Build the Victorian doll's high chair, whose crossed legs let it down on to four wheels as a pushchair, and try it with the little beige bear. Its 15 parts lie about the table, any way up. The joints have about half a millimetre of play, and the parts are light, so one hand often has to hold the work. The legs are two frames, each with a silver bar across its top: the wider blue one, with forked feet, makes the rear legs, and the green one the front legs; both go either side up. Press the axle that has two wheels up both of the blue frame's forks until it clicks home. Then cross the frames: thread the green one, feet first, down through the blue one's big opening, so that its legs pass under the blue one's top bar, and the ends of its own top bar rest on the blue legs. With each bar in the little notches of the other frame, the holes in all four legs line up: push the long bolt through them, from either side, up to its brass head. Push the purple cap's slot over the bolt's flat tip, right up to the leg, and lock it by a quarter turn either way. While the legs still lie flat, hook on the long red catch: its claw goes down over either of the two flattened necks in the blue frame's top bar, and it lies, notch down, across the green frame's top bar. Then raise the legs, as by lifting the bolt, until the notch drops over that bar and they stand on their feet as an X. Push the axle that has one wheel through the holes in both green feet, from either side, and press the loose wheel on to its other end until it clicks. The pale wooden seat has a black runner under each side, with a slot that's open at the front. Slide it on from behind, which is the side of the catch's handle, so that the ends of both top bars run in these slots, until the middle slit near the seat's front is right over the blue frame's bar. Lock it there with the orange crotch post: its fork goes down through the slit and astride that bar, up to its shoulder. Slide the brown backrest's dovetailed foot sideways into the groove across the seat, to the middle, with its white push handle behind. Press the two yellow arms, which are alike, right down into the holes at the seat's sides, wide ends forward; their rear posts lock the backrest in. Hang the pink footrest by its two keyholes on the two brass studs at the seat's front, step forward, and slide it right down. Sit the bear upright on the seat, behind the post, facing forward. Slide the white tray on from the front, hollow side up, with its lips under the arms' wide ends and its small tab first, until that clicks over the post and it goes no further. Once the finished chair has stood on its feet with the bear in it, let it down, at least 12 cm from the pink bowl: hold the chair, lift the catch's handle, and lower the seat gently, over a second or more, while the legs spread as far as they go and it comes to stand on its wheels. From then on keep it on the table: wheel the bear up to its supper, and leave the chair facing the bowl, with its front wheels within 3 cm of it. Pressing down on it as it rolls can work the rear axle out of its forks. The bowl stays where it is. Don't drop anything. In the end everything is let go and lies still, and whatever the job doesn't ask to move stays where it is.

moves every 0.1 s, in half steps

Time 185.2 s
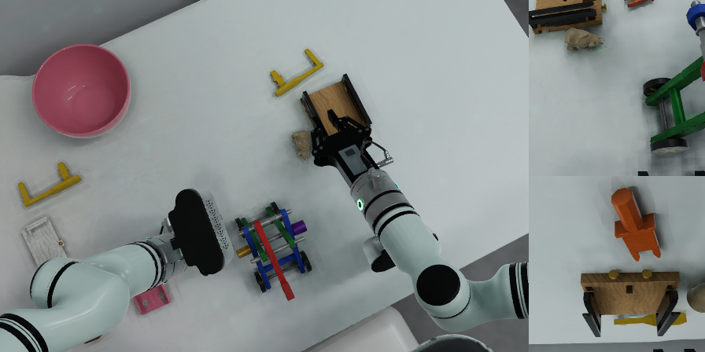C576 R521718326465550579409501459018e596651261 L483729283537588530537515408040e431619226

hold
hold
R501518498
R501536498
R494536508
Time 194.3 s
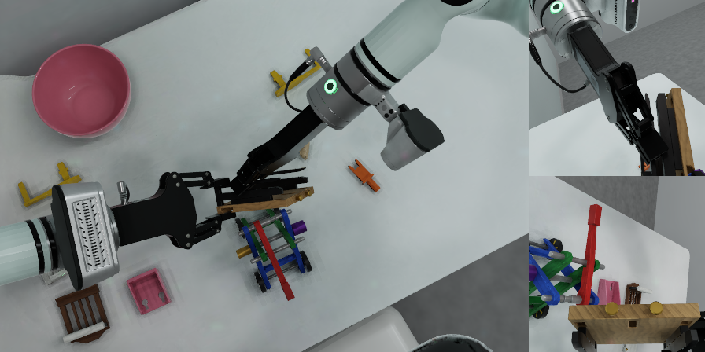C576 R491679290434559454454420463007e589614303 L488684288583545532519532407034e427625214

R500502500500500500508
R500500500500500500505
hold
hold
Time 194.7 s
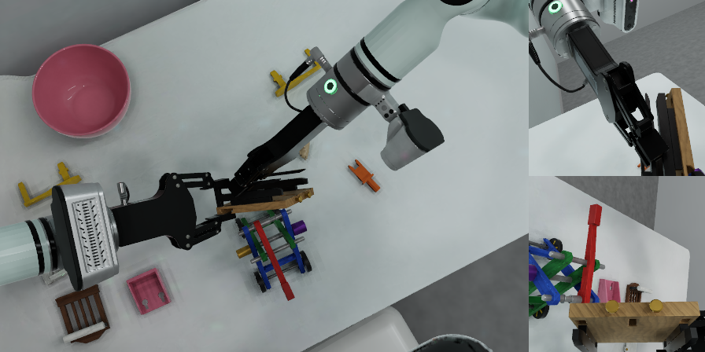C576 R491679290434559454454420463013e590614303 L488684288583545532518532407034e427625214

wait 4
R512490508
R525478517
R532476525494508499512
R535478524490514497512
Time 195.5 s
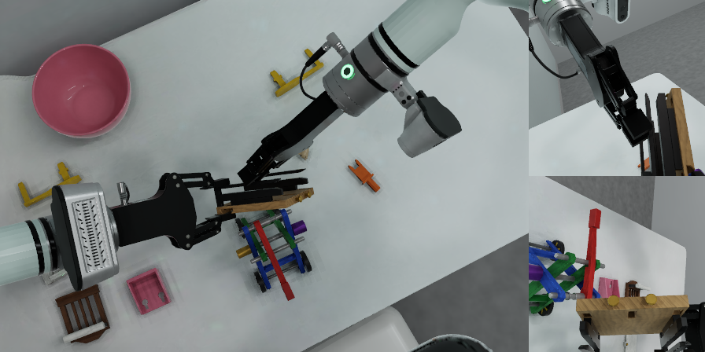C576 R495676293433559455452419466020e593612303 L488684288583545532518532407034e427625213

R522490514493510496508 L504494488490490493490
R507494504 L506490476480480486490
L507492465477476484490
L507494465477476484490
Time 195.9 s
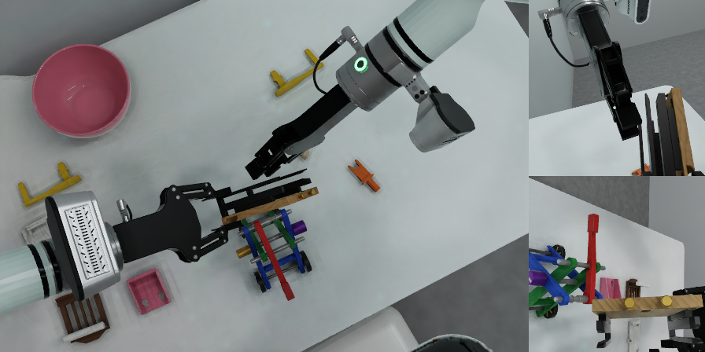C576 R497675294432558455450419469024e595611302 L489682284583541538534517407034e424626204

L511494465480476483490
L511498465479476480490
L512500463477478479490
L513500466477478479490
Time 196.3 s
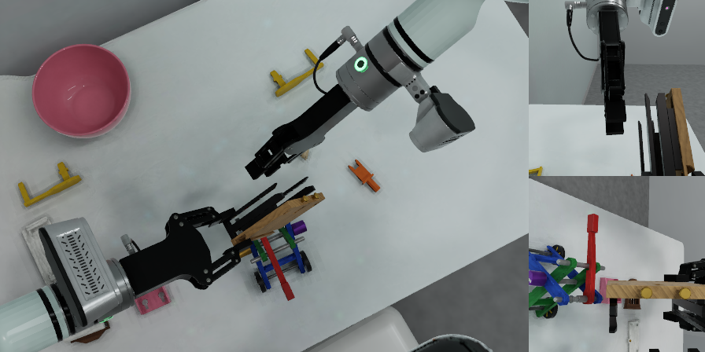C576 R497675294432558455450419469024e595611302 L492681278581536545550497413034e423628192

L515502467479478480490
L514504464480478478490
L514506464478478477490
L515508465477478475490
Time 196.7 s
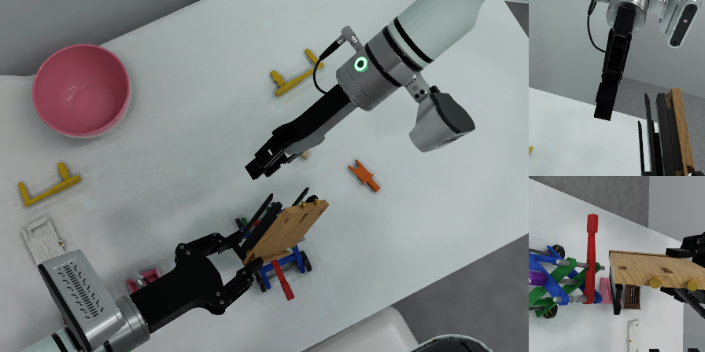C576 R497675294432558455450419469024e595611302 L495681271579531553560475424034e425630181

L517508466479480476490
L516510468479480476490e517508457
R512512504492512498500 L518510469480482474490
R521522506483524494500 L518512469478482473490
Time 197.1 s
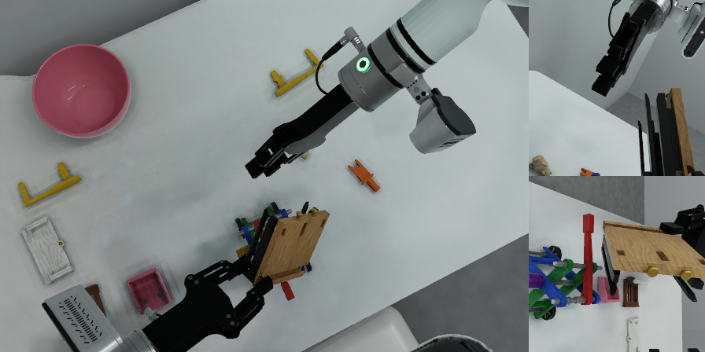C576 R498676295430557457448418475024e597612301 L498683265576526559564454438034e429632172

R530536506478530491500 L520514470479482471490
R527540505477530493500 L520514470481482472490
R526546502476530494500 L518518469479482471490
R525548499476530494500 L518518469480482469490
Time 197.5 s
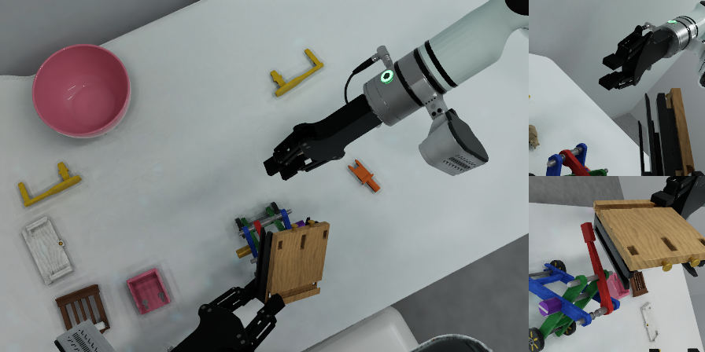C576 R503683296424554464442419500024e604616297 L501686259573520566560434454034e436635165

R524552497476528494500 L517520471481484470490
R523552498475528496500 L518520473481484470490
R522554500473530495500 L517522475481484468490
R523558498473530495500 L519524476481486466490
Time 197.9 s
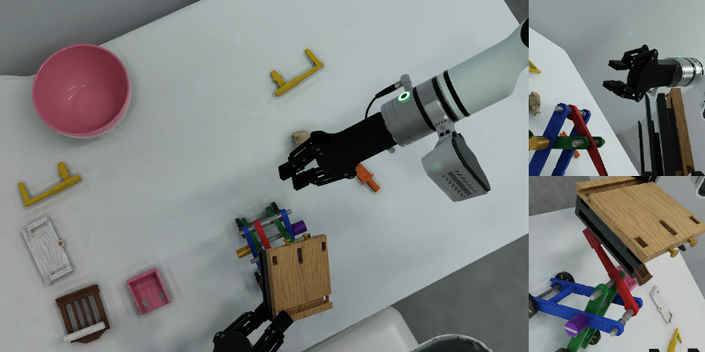C576 R507693296419551470442423526024e608623291 L503691254569514571548417471034e443638161

R521558497472528497500 L518524478482486469490
R520560497472528497500 L518524478482486469490
R518558496472526497500 L515524479483488467490
R517558493471526499500 L514526482483488467490
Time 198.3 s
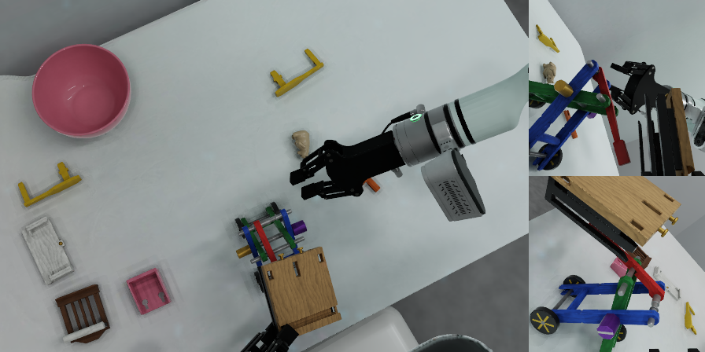C576 R510703296415547476447430548024e608630285 L506696250565510576533407484034e450642160

R512536495482516500500 L511514492492492480490
R507532495484514501500 L512512495494494481490
R504534497484516501500 L509512496491494478490
R507540495482516500500 L510516494490494479490
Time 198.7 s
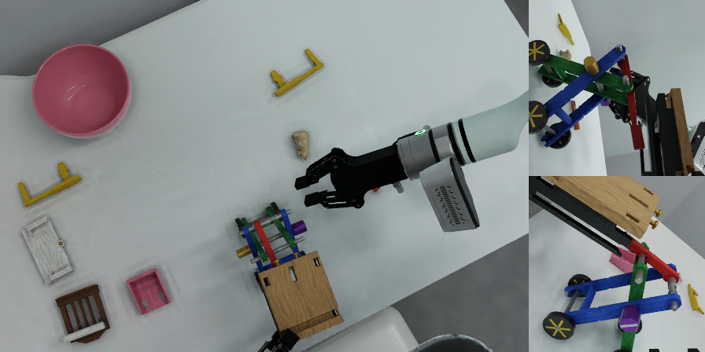C576 R512711295413545480454437563024e606636281 L507700248561506579518402493034e455646163

R504520497488510501500 L508504497497498487490
R500506500 L505508503494496481490
L502512505489492472490
L504510505492494480490
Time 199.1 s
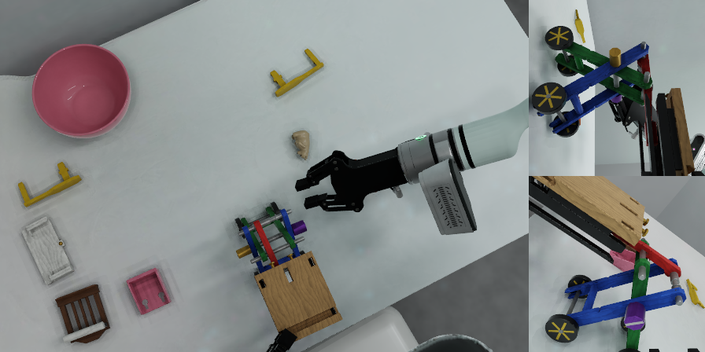C576 R512713295412543482457440568024e605638280 L507703248558502582503400500034e459650168

L504500509499500493490
L498496513
L495498515501500498490
L495498515
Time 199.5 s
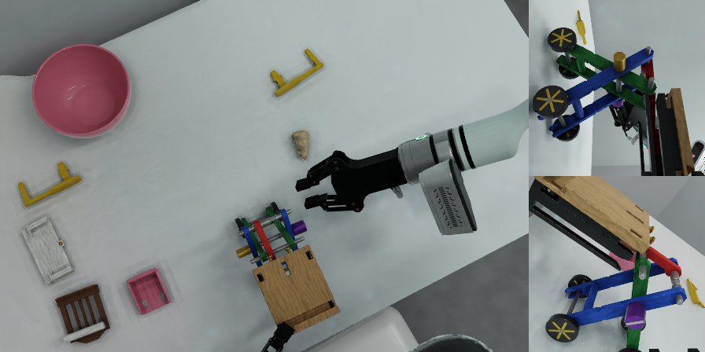C576 R512713295412543482457440568024e605638279 L506703250558501582501400500034e460651171

L497498514
L500498509
L503498504
hold
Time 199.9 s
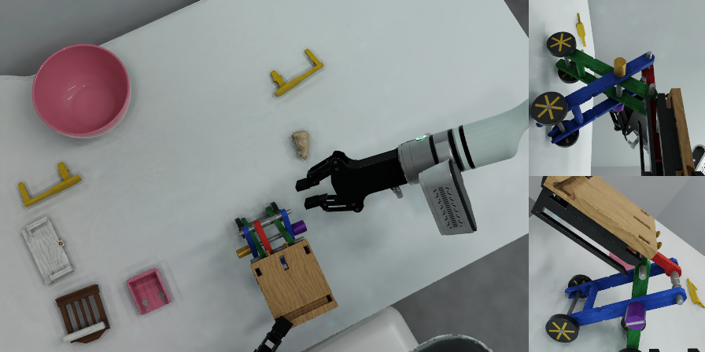C576 R512713295412543482457440568024e605638279 L506703252557501582501400500034e460651172

hold
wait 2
R528506498
R553510498498502499500 L503498499
R571520502494510499500
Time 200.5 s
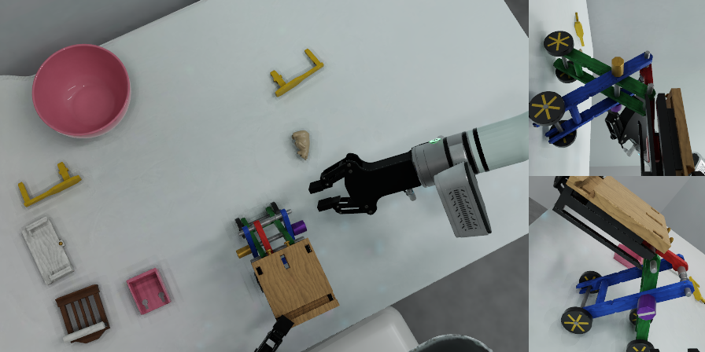C576 R519714295411543483458441569024e606638278 L506702252558500582501400500034e460651172

R571522507491514500500
R547520504492510498500
R490512488496506500500
R446508475497504501500
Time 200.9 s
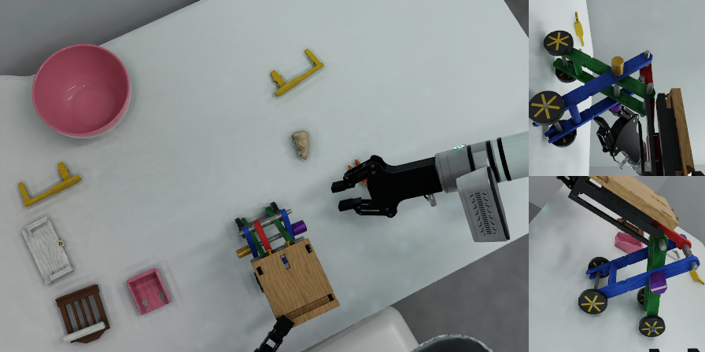C576 R523718295411543487463444574024e607640275 L506702252558500582500400500034e460651172

R436508467495504502500
R441512470
R446512475498502499500
R456508480
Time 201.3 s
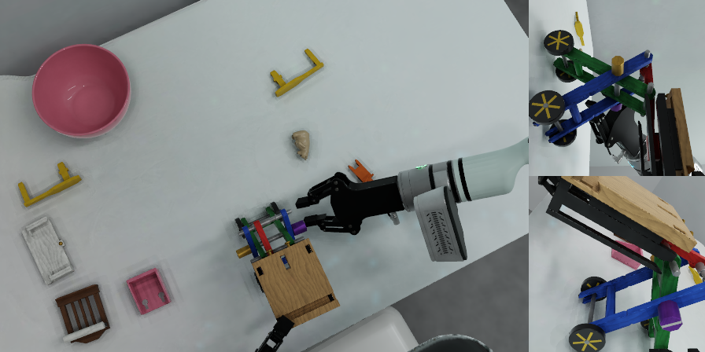C576 R512720290410543488464446576024e605643272 L506702252558500582501400500034e460651172

R466510487
R471514492
R471510494500500500500
R478510495
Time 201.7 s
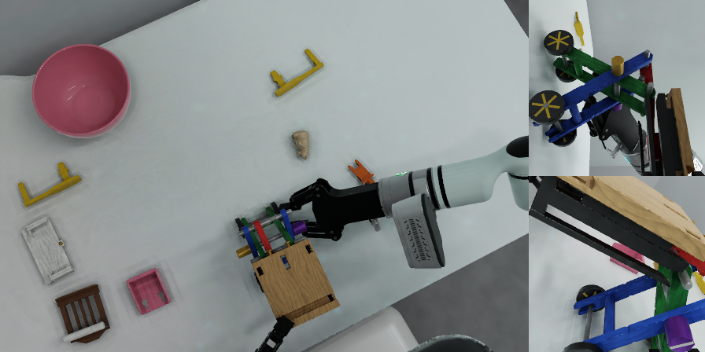C576 R506722288410542489465446577024e601645272 L506702252558500582501400500034e460651172

R482510495
R484508496 Le491496495
R489504499 Le491496495
R491504500
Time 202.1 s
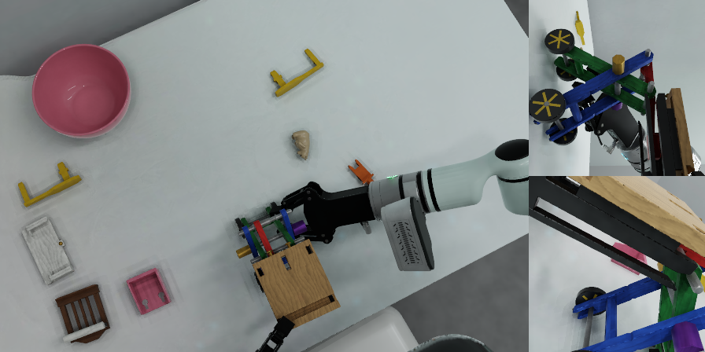C576 R503723287410542489465447577024e599646272 L506702252558500582500400500034e459651172

R489506499
R486506497
R489502499
R495500502
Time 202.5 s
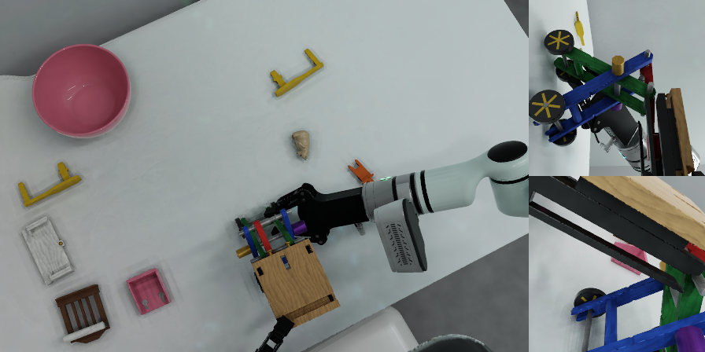C576 R501724287410542489465446577024e597647272 L506702252558500582500400500034e459651172

hold
R500500500500500500476
R500500500500500500476
R500500500500500500486
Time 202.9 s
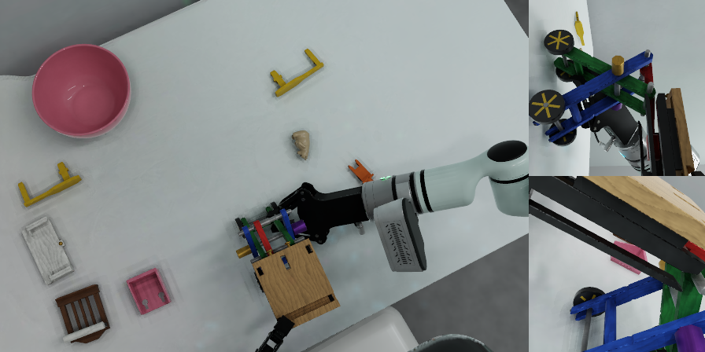C576 R501724287410543489465446577013e597647272 L506702252558500582500400500034e459651172

R500500500500500500488
R500500500500500500488
R500500500500500500488
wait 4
L497500505
L495500509
L494500512
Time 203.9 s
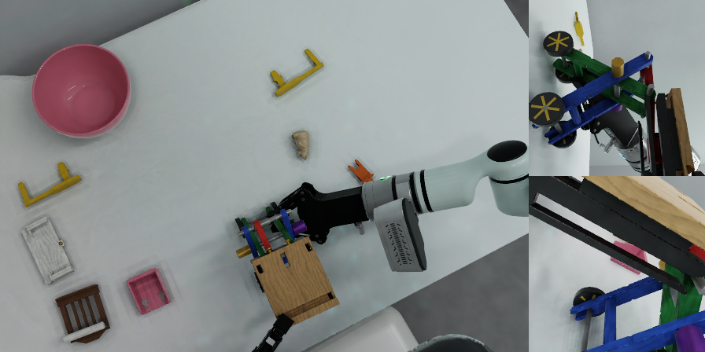C576 R501724287410543489465446577013e597647272 L506702253558500582501400500034e459651173

L493500514
L492500516
L491500518
L490502520
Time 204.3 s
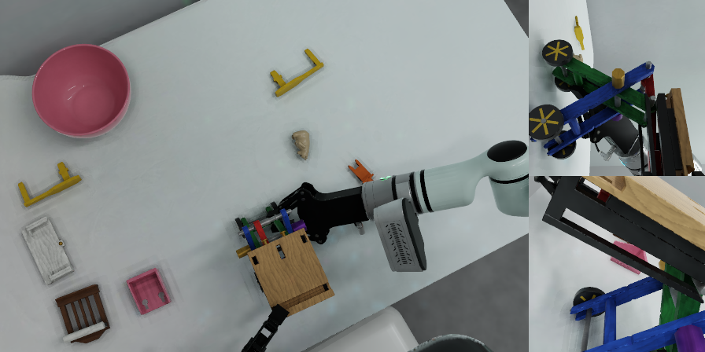C576 R501724288410543489465446577013e597647272 L505702256558500581501400500034e458651175

L490500524
L488500528
L487500525
L489500521
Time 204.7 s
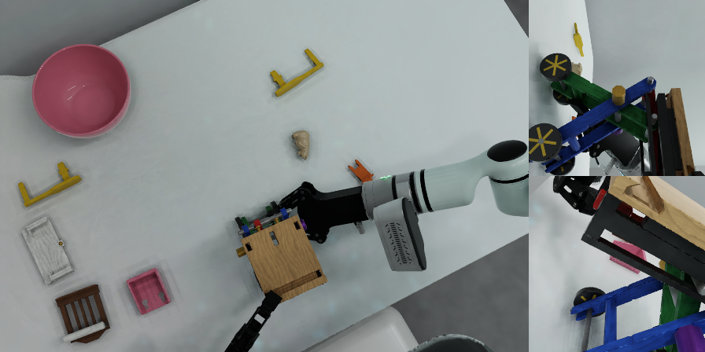C576 R501724288410543489465446577013e597647272 L502702260558500581501400500034e457651178

L492500521
L495500513
L495500513
L495500515
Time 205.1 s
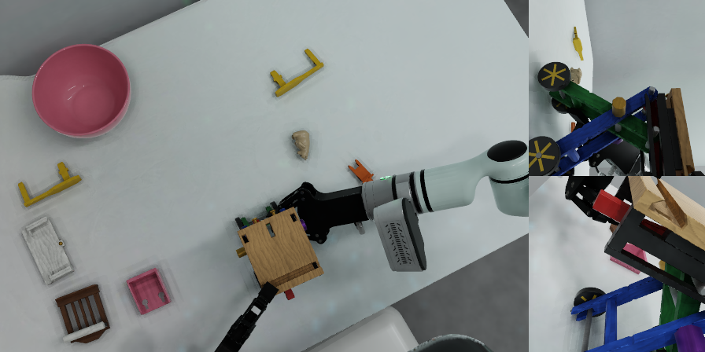C576 R501724288410543489465446577013e597647272 L501702263558500581501400500034e456652180

L495500515
L495500513
L493500514
L494500512
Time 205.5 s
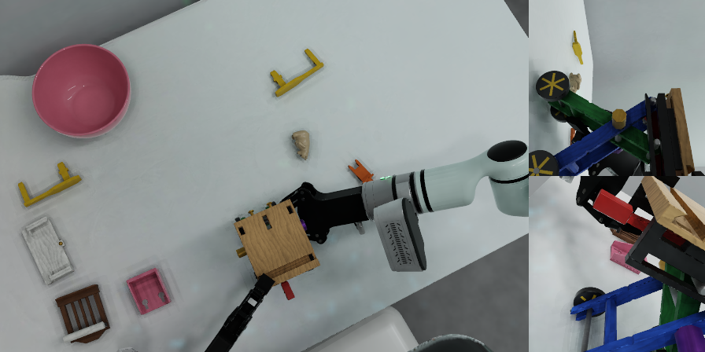C576 R501724288410543489465446577013e597647272 L500702265558500581501400500034e456652182

L496500507
hold
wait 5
R500500500500500500514 L500500500500498500514
R500500500500500500508 L500500500500498500508
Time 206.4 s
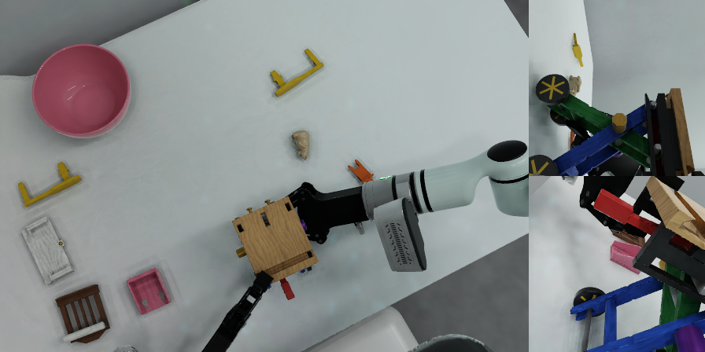C576 R501724287410543489465446577018e597647272 L500702266557500582500400500038e456652182

R500500500500500500506 L500500500500500500506
hold
hold
hold
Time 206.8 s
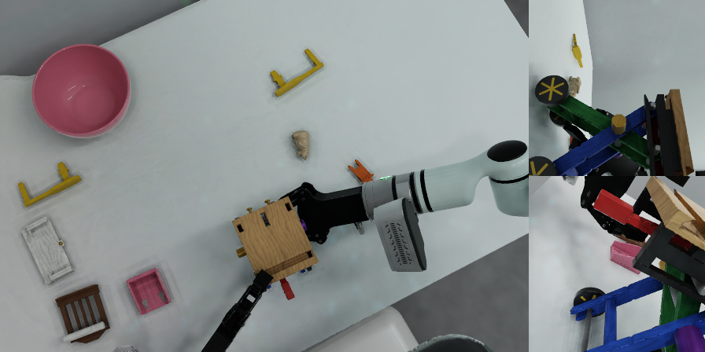C576 R501724287410543489465446577021e597647272 L500702266557500582501400500041e456652182

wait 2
R515492501 L495500488
R532484503 L488500480
R543484508505498494509 L478502469
R543486508512496486509 L473504464
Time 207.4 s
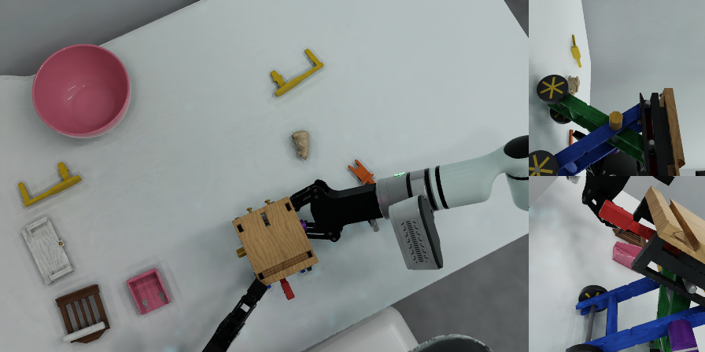C576 R506722288411544488464446576023e602645272 L498702263557499582500400499041e455652181

R531490509518492478506 L481504475
R525496508521488472500 L494504490
R517494511523486472500
R516494513523484472500
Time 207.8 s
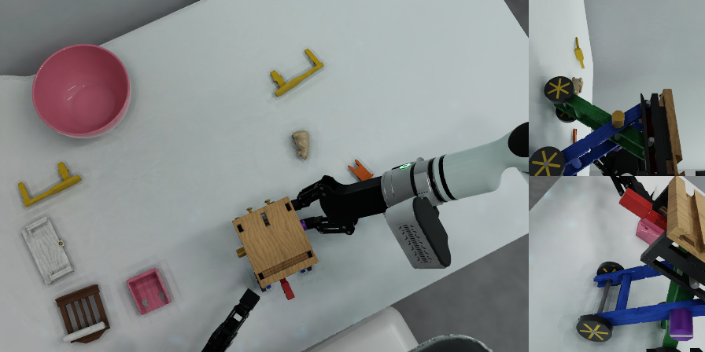C576 R511721289423563490447445565029e610632282 L495702260557500582500400500041e455651180

R513494514523482472500
R512494515523482472500
R512492517523480473500
R511494519523478473500
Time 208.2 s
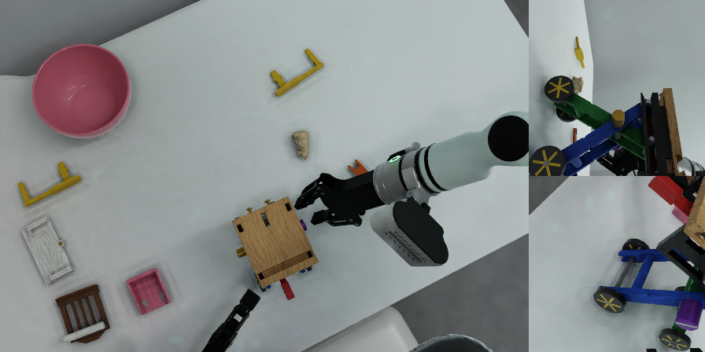C576 R515721291438578491429450550029e601615298 L496702260557500582500400500041e455651180

R511494523517476475500
R504494513515486483500
R506496514521484481500
R511498510522478475500
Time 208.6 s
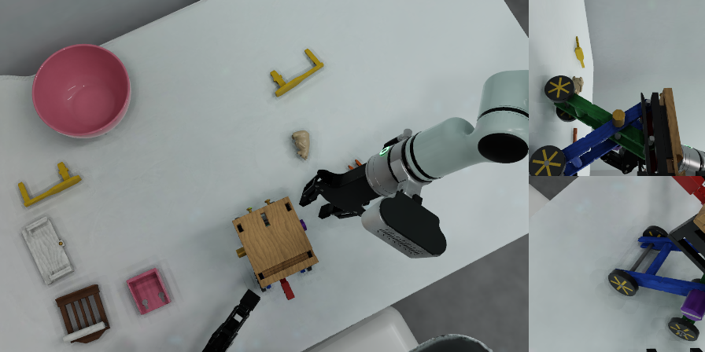C576 R517721292450586490419458540029e593608304 L496702260557500582500400500041e455651180

R511496526527472469500e477500506
R506492532525468472500e473502504
R509496518514476476500
R513500518513474475500
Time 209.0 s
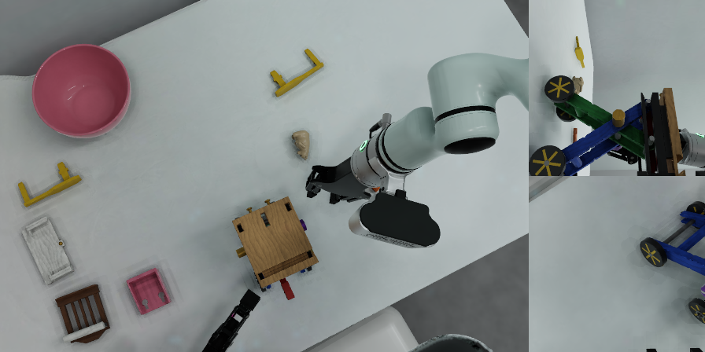C576 R520720297468595495407469519029e587607305 L496702260557500582500400500041e455651180

R510496521512472477500
R511498522511472479500e469510500
R511498522510470480500e479524496
R513500518506472480500
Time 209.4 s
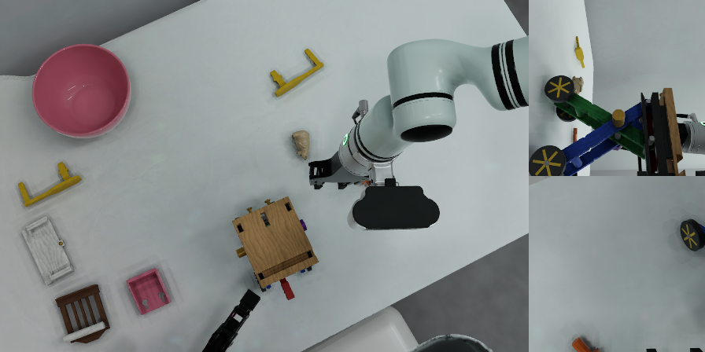C576 R523720301486599498401486492029e579608306 L496702260557500582500400500041e455651180

R516502522505470482500
R511500526505468487500e481512497
R517502524505466487500e489518495
R516504522503468490500
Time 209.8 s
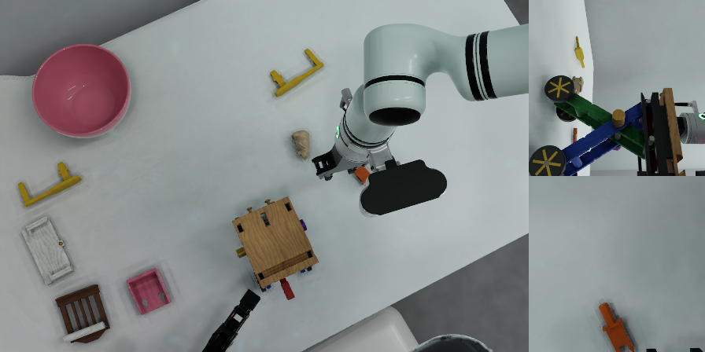C576 R527720306497600499406497467029e575609305 L496702260557500582500400500041e455651180

R517504524502466492500 Le490496497
R514504525503468495500 Le490496497
R512504520502474496500
R511504514499480497500e508514497
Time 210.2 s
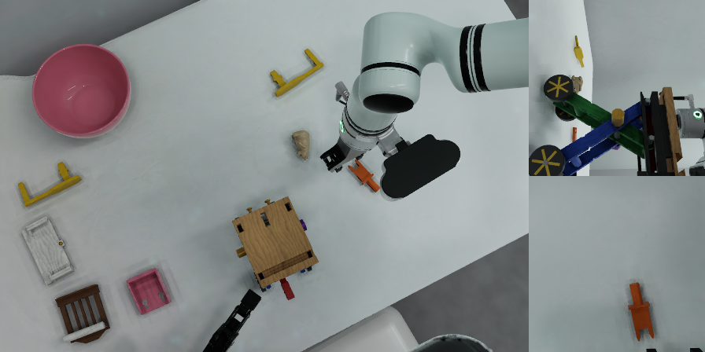C576 R529721310500600500415500447029e574610305 L496702260558500582500400500041e454651181

R509504513500484500500e511518496
R508508511500486500500
R509508509498486499500
R508506511500486500500
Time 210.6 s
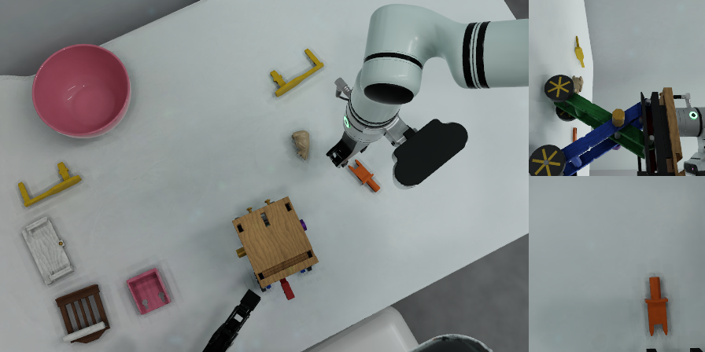C576 R531722313501600500422501437029e575612304 L496702260557500582500400500041e454651181

R506506510500488500500
R504504506500494500500
hold
hold
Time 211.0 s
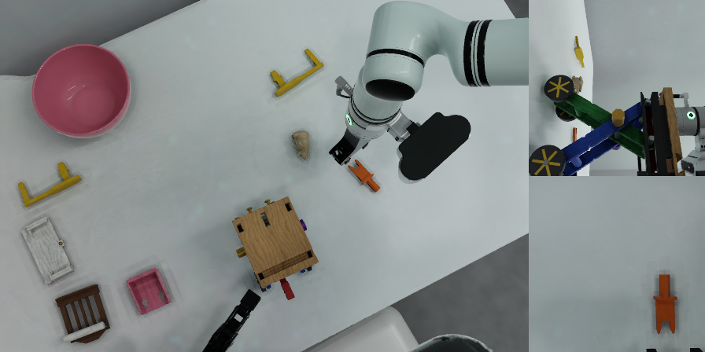C576 R532723314501600500425501434029e576612304 L496702260557500582500400500041e454651181

hold
R514500480
R530500464
R525500472
R514518489500498500493
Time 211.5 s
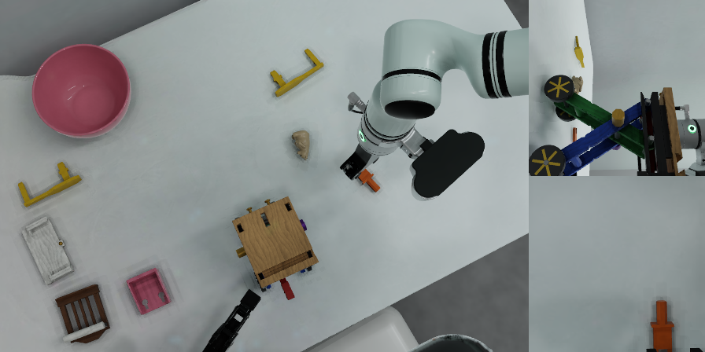C576 R535723309501600500425500434028e579612304 L496702260557500582500400500041e454651181

R507530495500500500493
R509530491500500500495e509534487
R504524497e508532488
R504522497
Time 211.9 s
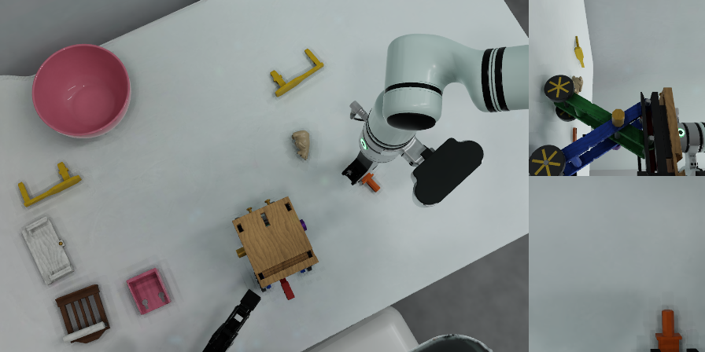C576 R537729308501600500425500434023e580617303 L496702260557500582500400500041e454651181

R501520498
R498516499
R500514500
R501514503
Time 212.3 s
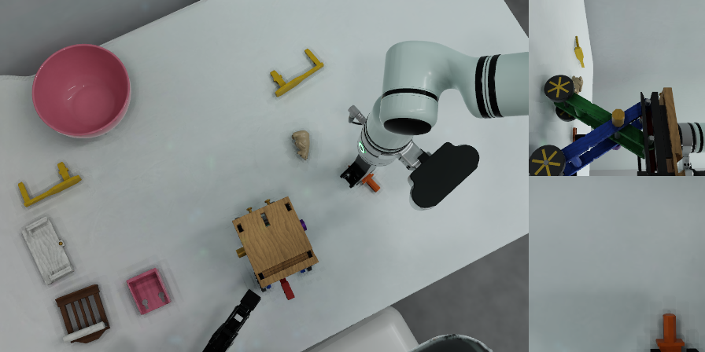C576 R536732308500600500425500434023e580619302 L496702260557500582500400500041e454651181

R501514503
R502510501
R500508500e502516492
R502504501e504514493
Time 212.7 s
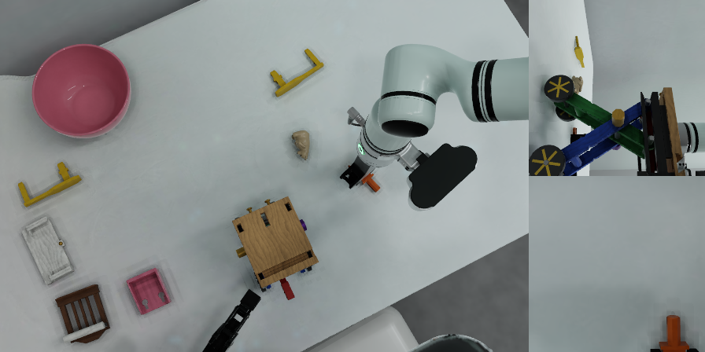C576 R537734308501600500425500434023e579621301 L496702260557500582500400500041e454651181

hold
R502500501500500500478
R500500500500500500478
R499500502500500500484
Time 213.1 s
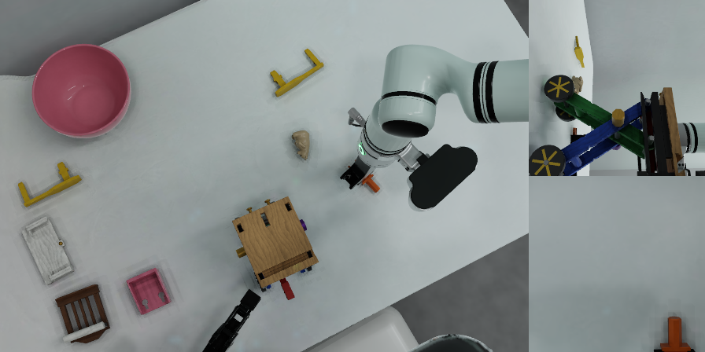C576 R537734308501600500425500434017e580622300 L496702260557500582500400500041e454651181

R499500502500500500484
R500500500500500500484
hold
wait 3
R500482500 L493482505489498490480
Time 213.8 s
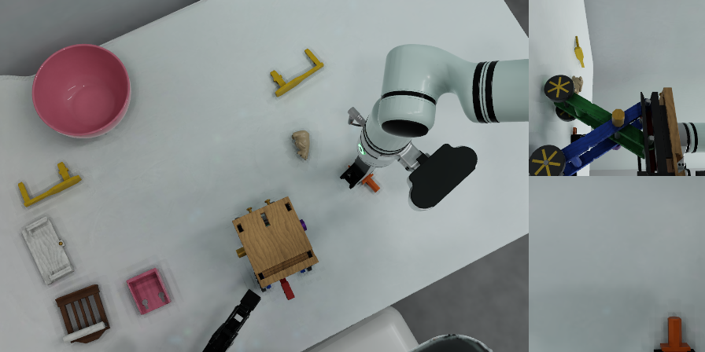C576 R537734307501600500425500434017e580621301 L496702260557500582499400501038e453650180

R500462500 L484464510480498478480
R494440504496508507490 L478458511477496475487
R490426502492516512490 L479464514475496474500
R486428502487524516490 L486462515476496472500
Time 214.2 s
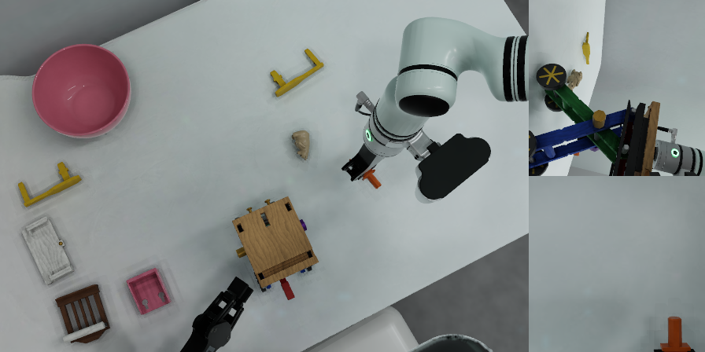C576 R535722307495600495420493440017e586615303 L492694264556503583479404518022e444644171

R479436498484528519490 L485462517477496475500
R473444495483528520490 L486464518477496475500
R470448494481528520490 L487462520477496475500
R468452493479528519490 L488464523476496472500
